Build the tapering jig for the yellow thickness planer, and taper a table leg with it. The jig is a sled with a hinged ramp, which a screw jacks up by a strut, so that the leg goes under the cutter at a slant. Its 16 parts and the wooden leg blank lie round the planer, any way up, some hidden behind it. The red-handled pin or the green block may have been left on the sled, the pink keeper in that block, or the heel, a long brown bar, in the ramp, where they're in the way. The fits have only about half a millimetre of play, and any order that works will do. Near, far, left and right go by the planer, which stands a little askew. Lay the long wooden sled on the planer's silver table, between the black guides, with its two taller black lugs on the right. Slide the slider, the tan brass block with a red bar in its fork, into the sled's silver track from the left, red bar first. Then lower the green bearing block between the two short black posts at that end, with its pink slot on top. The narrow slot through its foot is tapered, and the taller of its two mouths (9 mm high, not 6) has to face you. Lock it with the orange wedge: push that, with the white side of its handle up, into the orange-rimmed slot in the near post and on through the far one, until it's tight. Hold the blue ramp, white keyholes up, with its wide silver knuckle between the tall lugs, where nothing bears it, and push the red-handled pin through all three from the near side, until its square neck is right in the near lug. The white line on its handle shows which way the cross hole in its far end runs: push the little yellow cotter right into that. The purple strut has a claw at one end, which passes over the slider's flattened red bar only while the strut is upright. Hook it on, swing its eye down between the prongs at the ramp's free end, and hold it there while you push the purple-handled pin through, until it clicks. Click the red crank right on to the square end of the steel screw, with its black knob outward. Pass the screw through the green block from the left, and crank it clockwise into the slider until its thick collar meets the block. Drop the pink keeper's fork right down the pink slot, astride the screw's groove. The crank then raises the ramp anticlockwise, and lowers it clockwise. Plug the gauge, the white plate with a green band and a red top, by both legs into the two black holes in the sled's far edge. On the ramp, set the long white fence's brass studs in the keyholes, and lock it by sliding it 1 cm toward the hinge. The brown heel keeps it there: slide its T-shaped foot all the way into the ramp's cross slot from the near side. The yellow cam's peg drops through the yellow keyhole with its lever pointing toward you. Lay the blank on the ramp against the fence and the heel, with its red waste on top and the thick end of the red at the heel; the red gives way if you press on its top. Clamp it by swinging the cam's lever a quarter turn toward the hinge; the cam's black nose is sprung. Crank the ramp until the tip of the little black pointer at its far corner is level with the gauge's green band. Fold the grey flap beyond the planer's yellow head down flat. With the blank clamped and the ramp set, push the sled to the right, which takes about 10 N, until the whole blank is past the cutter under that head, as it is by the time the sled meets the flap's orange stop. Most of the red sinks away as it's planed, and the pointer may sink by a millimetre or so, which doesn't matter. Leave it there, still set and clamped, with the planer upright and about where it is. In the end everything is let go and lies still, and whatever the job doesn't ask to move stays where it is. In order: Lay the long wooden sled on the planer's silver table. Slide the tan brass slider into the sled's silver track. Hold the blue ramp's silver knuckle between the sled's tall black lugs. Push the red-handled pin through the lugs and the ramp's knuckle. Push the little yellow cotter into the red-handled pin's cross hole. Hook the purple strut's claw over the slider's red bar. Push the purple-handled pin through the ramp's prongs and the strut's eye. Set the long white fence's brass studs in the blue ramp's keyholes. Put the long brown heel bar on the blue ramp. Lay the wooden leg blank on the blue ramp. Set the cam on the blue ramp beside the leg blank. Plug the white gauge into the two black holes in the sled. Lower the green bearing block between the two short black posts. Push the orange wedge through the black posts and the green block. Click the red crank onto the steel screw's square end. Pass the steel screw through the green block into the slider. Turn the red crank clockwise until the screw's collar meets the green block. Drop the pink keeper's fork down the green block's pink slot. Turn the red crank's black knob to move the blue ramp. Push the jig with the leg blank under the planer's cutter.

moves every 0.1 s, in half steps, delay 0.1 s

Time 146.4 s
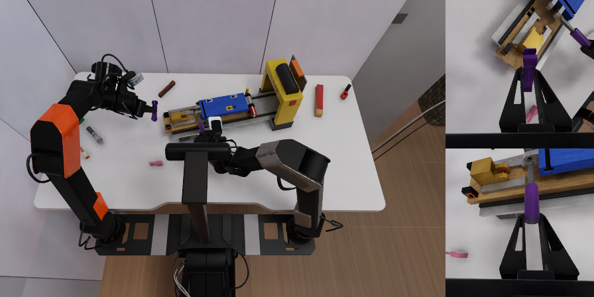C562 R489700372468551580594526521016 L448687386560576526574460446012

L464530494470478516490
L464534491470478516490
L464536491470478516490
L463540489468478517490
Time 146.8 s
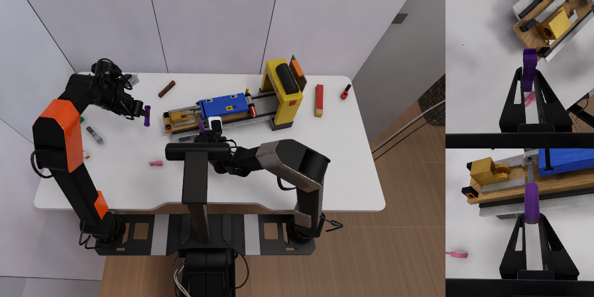C562 R489700372468551580594526521016 L441693384547586519586461467012

L465542488468478517490
L467544484468478517490
L467546481468480517490
L467548477469480519490
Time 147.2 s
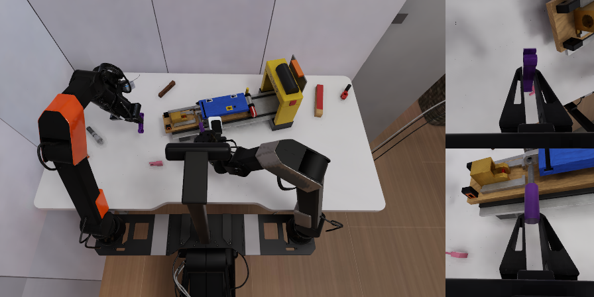C562 R489700372468551580594526521016 L434700380534594507594467488012

L466548472469478519490
L469548463469480519490
L471548455469480519490
L473546443469480519490
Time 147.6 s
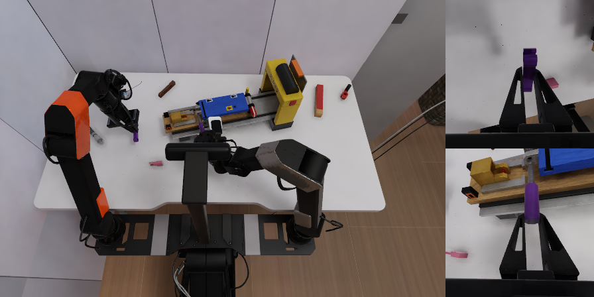C562 R489700372468551580594526521016 L428708375521597494598479507012

L474542435470480521490
L485524457482488513490
L490516458487492509490
L488514455488492511490
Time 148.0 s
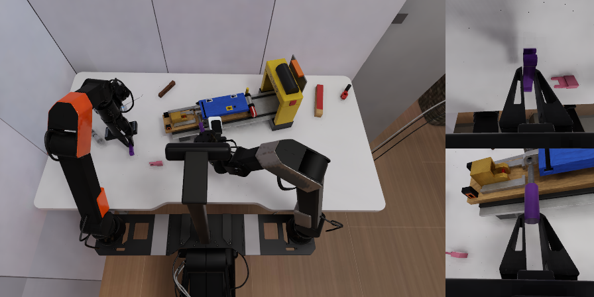C562 R489700372468551580594526521016 L424714366513597482597491521012

L487514450488492511490
L492508464492494506490
L494510475495496503490
L496512481496496505490
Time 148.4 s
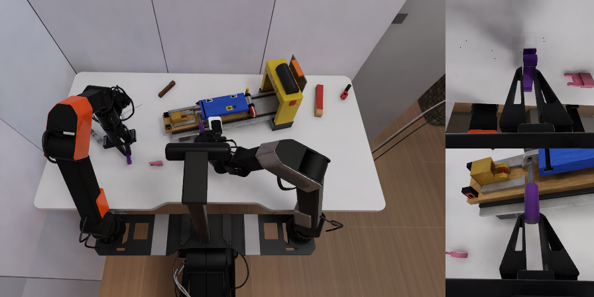C562 R489700372468551580594526521016 L422717358509597476597497525012

L496514481496498505490
L499508488
L498508494
L499512498
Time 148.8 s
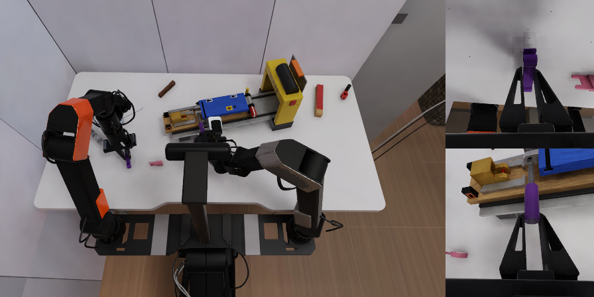C562 R489700372468551580594526521016 L422719356508596475596499526012

L500516497
L500516497
L500514497
L499510496
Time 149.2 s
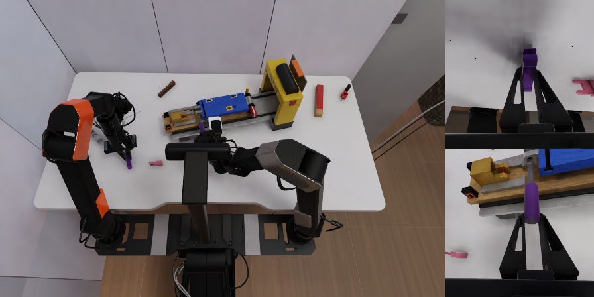C562 R489700372468551580594526521016 L422721356508597476596499526012

L499506496
hold
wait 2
L500502500498498501515
L500502500498498501515
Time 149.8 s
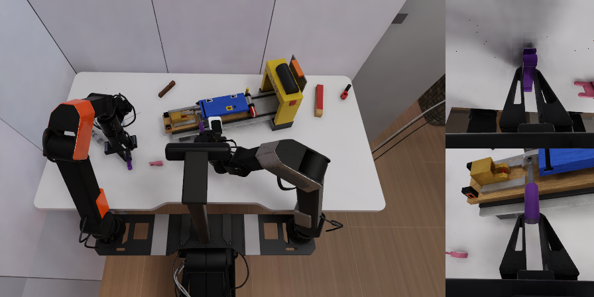C562 R489700372468551580594526521016 L422722356508596475596499527013

L500500500500500500512
hold
hold
hold
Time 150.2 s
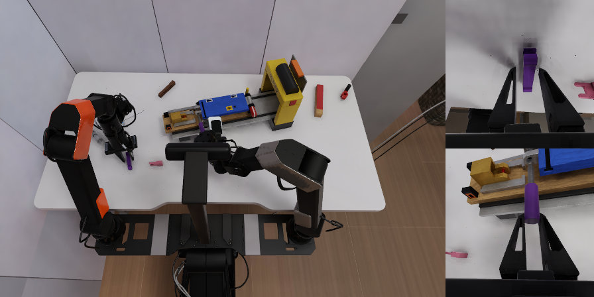C562 R489700372468551580594526521016 L422722356508596474596500527025

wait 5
L498478504
L495454511
L496458512502516499500
L497474509502530499500
L498490501500534500513
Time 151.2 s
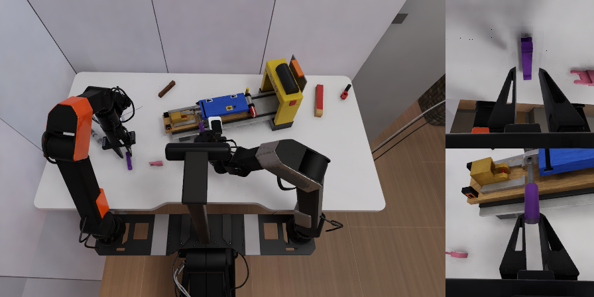C562 R489700372468551580594526521016 L421715357505596474599499516025

L502496499500538500513
L502502496498538501507
L502502496498538501500
L502502496498540501500
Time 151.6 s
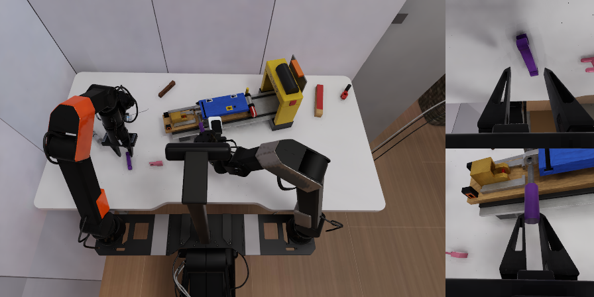C562 R489700372468551580594526521016 L421715357498596474599499489038

L500500497500540500500
L500500497500538500500
L500500497500538500500
L502500496500540500500
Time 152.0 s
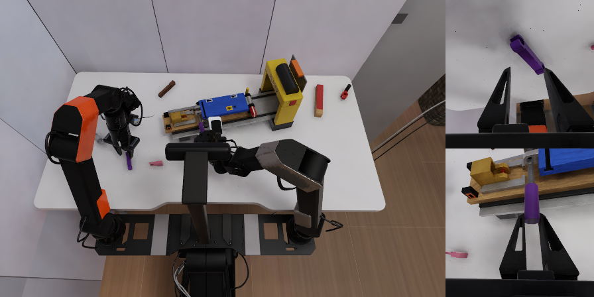C562 R489700372468551580594526521016 L421715356490596475592499461038

L502500496500538500500
L502500496502538499500
L500500497502540499500
L500498497502540499500
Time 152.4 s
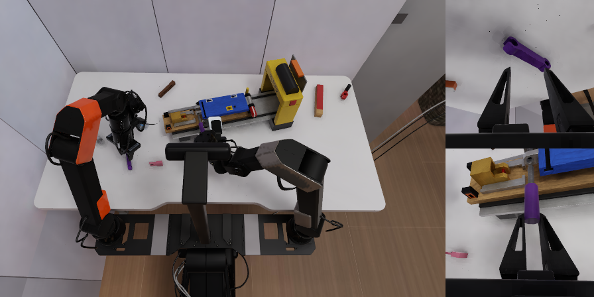C562 R489700372468551580594526521016 L421715356484596478577499437038

L502498499502538499500
L500498497500538500500
L502500496500538500500
L502500496502538499500
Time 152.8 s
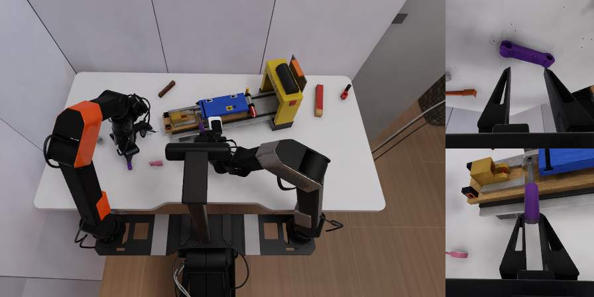C562 R489700372468551580594526521016 L421715355479596483557498418038

L500498497503540500500
L500498497503540500500
L503498498502538499500
L503498498502538499500
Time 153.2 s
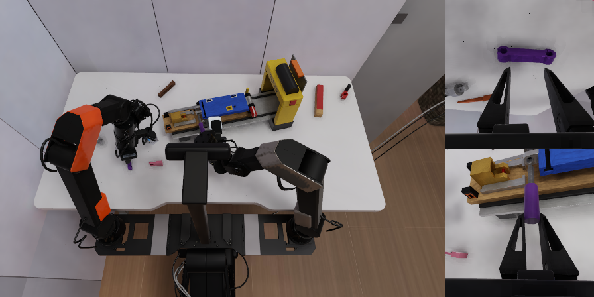C562 R489700372468551580594526521016 L421715355475596490531498405038

L500498497502538499500
L500498497502538499500
L500498497502538499500
L500498497503538498500
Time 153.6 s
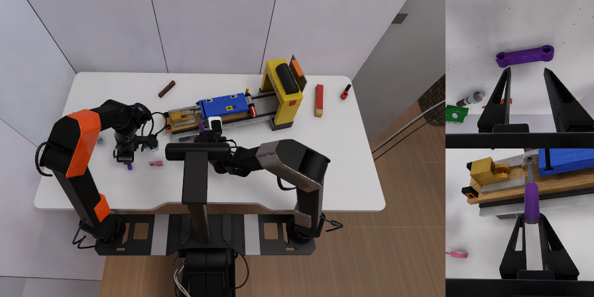C562 R489700372468551580594526521016 L421716354474596497504498400038

L500498497503538498500
L500496497503538500500
L500496497503538500500
L503498498502540499500
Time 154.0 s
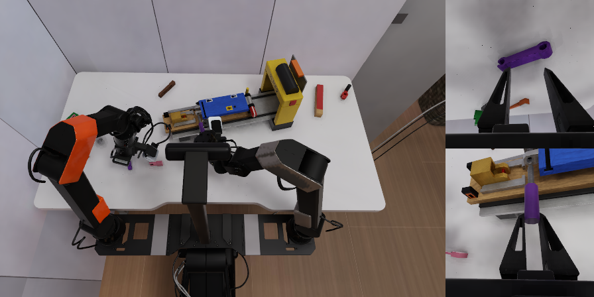C562 R489700372468551580594526521016 L422716354474596505475498403038

L500498497502538499500
L500498497503538498500
L500498497503538498500
L502496496503538498500
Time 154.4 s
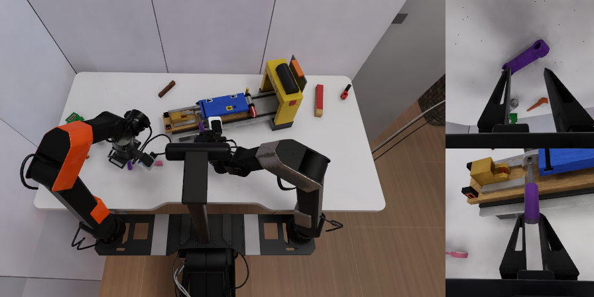C562 R489700372468551580594526521016 L422716354477597512449498414038

L502498496502536499500
L500498497502536499500
L500498497502538499500
L500498497502538496500
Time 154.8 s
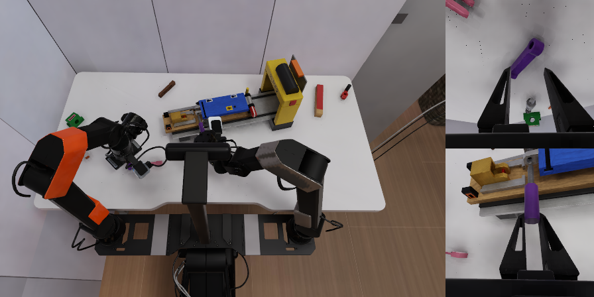C562 R489700372468551580594526521016 L422716353480596518427498432038

L502498496502536496500
L499496498503536498500
L500498497502536499500
L499498498502536499500
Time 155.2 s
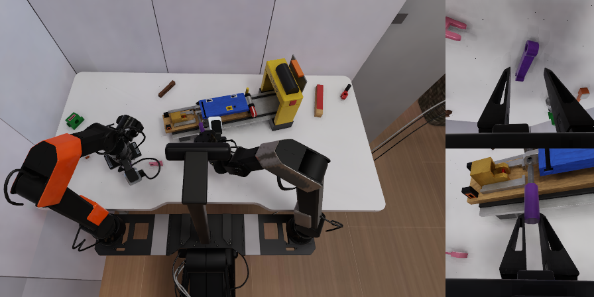C562 R489700372468551580594526521016 L422716353487597522410498456038

L499498498502536499500
L499498498502518496500
hold
hold
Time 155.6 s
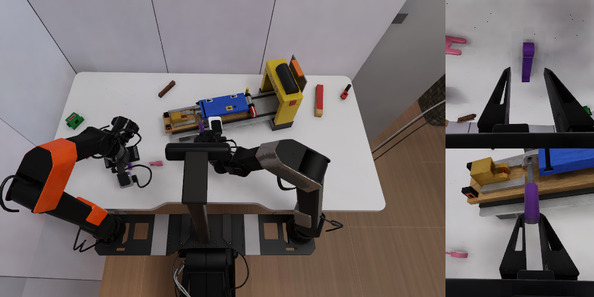C562 R489700372468551580594526521016 L423716352492597524405499470038

hold
hold
hold
hold
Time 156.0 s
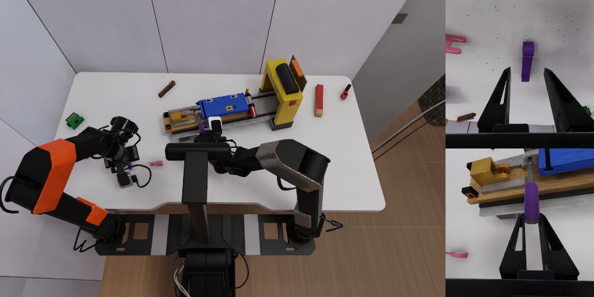C562 R489700372468551580594526521016 L422716352492597525405500470038

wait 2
L497510507
L495518511501500502500
L495522511
L495520506
L496518505498500501492
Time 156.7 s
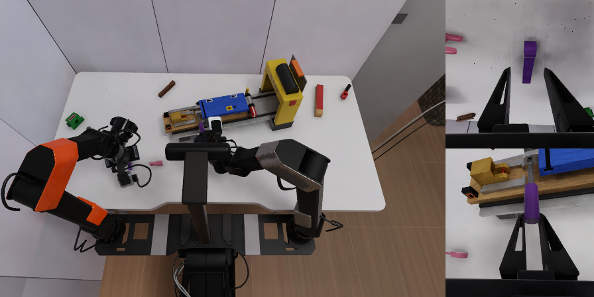C562 R489700372468551580594526521016 L422718354492596526404500470038

L495518503498500501492
L497520502498500501495
L498520501
L498516501
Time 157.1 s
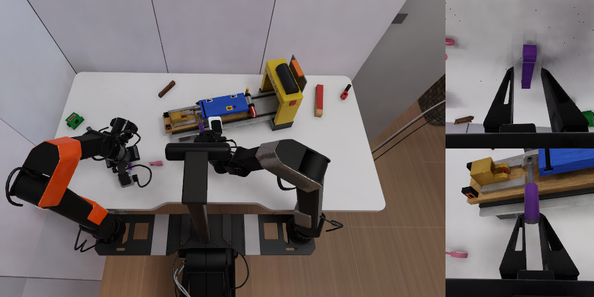C562 R489700372468551580594526521016 L421721355492596527404500470030

L498510501498500501470
L500504500498500501470
L500502500498500501484
L499502498498500501489
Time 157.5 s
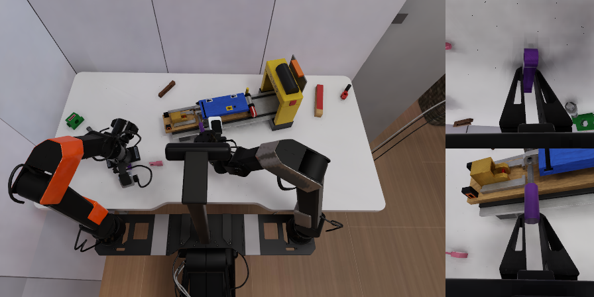C562 R489700372468551580594526521016 L421722355492596526404500470011

L499502498498500501489
L500502500498500501489
hold
hold
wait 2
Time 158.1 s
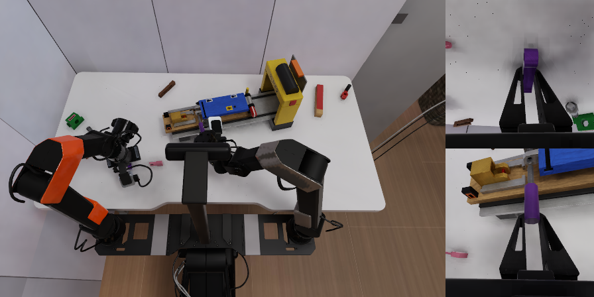C562 R489700372468551580594526521016 L422722356492596526404500470011

L502478499
L501456502499498498490
L518444519498488487490
L532442536498478477490
L536450541496474473490
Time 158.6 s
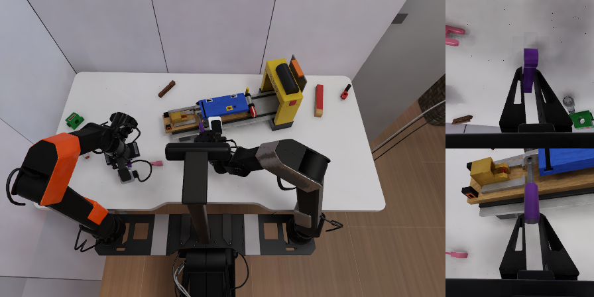C562 R489700372468551580594526521016 L425714357497598521407505464011

L534460538493474473490
L534464535493474473490
L534466532493474473490
L536468531492476471490
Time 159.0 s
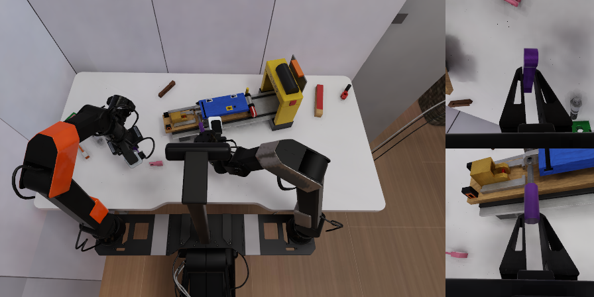C562 R489700372468551580594526521016 L432707363513598517418520447011

L535468529494476470490
L535468529494476470490
L537468528494478470490
L538470530495478469490
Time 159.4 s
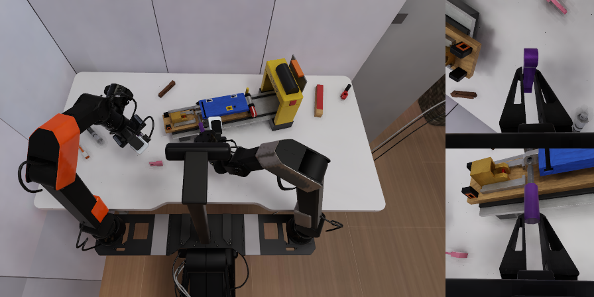C562 R489700372468551580594526521016 L440701368532594515434533433011

L535470529495478469490
L535470529494480467490
L536468531494480467490
L536470531493480469490
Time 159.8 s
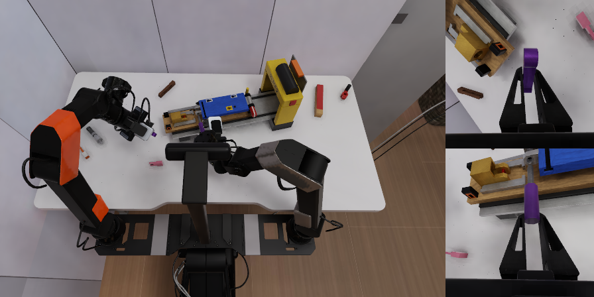C562 R489700372468551580594526521016 L448696372550585515453541421011

L538470530493482469490
L535470529493484469490
L534472528492484467490
L534474528490484468490
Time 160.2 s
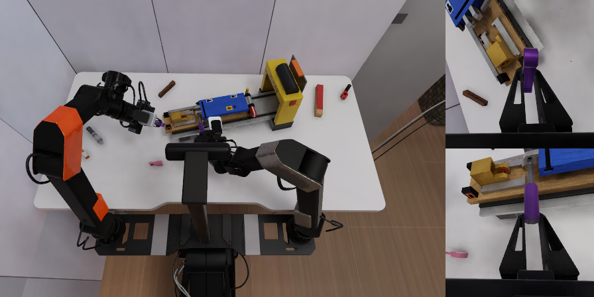C562 R489700372468551580594526521016 L456690377567573516474543414011

L533474526490484468490
L533478523487486468490
L534480520485488469490
L534484520484490470490
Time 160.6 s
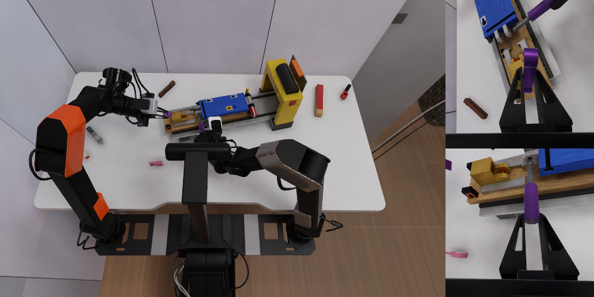C562 R489700372468551580594526521016 L463686382580558517494537407011

L531488520482490471490
L530494518481490472490
L530500518479490473490
L530506518476488476490
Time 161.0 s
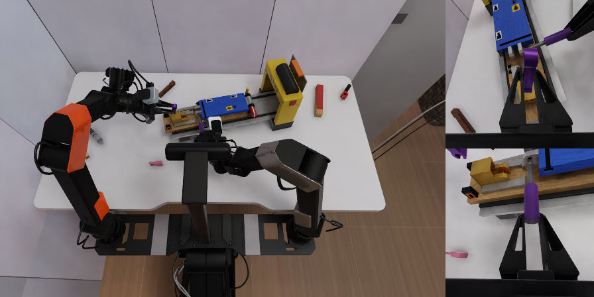C562 R489700372468551580594526521016 L468684387589543517509522403011

L528512519474488477490
L518508509486496488490
L513512508490496492490
L514510510486492490490
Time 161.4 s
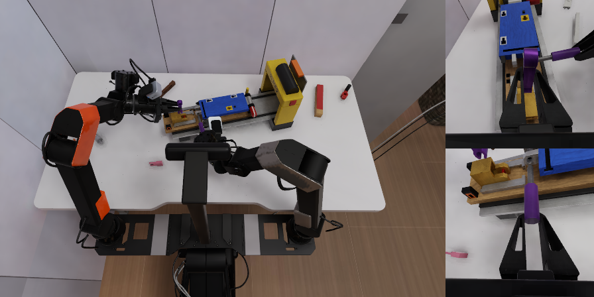C562 R489700372468551580594526521016 L472686390592535518517506402011

L514508510488492489490
L511512505493496493490
L506512501
L503512500499500498490
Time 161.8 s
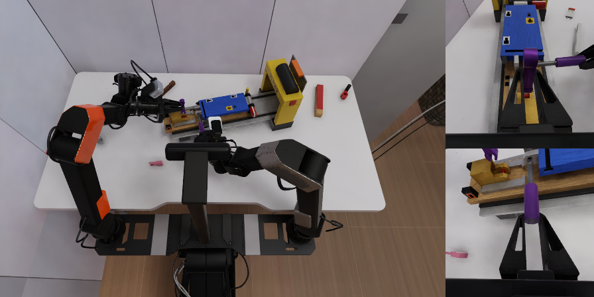C562 R489700372468551580594526521016 L474689392593532520521499402011

L504510502
L504510502499498498490
L504504499
L503498498
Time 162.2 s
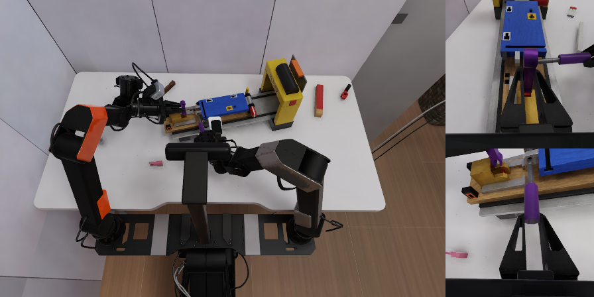C562 R489700372468551580594526521016 L474692392593532520522497403011

L502494499
L502492499
L502492499
L502492499
L502494499
L502496499
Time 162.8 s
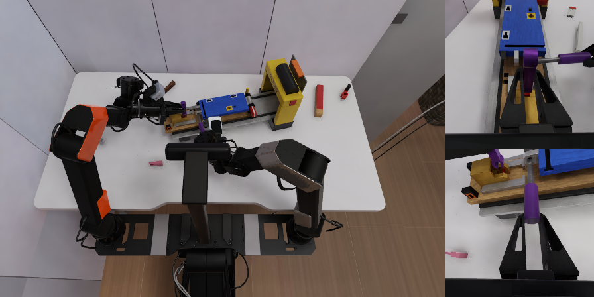C562 R489700372468551580594526521016 L474691392593531520522497402011

hold
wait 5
L496500501500500497490
L493502500
L493510500
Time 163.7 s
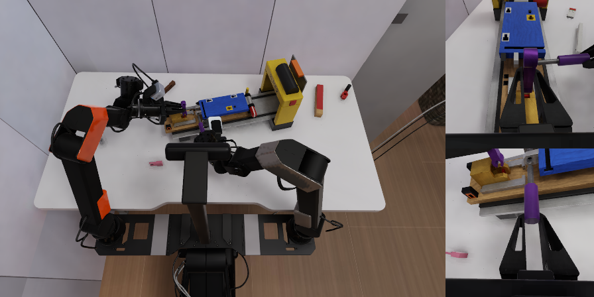C562 R489700372468551580594526521016 L474691391593530520522497402011

L494514502
L495512503
L495508503
L495506503
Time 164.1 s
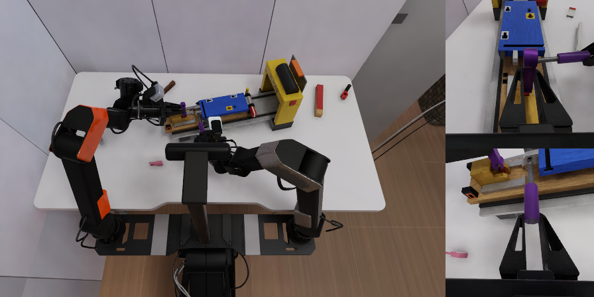C562 R489700372468551580594526521016 L474692391593530520522498402011

L497506502
L497506502
L497504502
hold
hold
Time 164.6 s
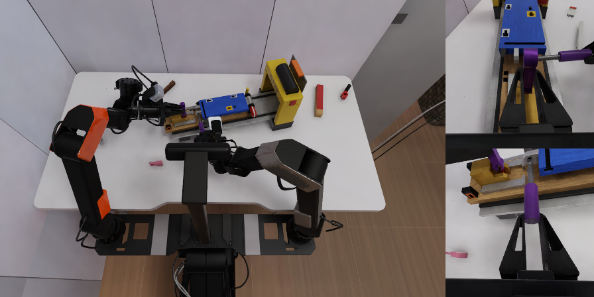C562 R489700372468551580594526521016 L473693392593530520522497403011

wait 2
L503498500
L504496499
L503500500
L501502502
L500504500
L500504500
L502502499
hold
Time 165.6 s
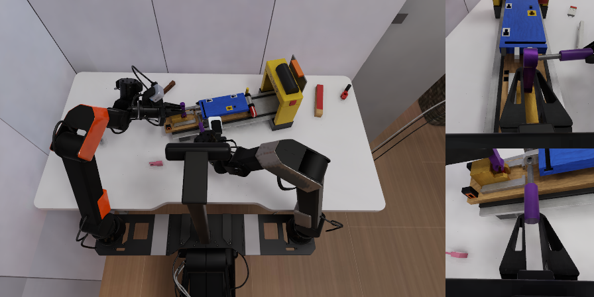C562 R489700372468551580594526521016 L473693392593530520522497403011

hold
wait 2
L503496498502502499490
L505490497
L502494499
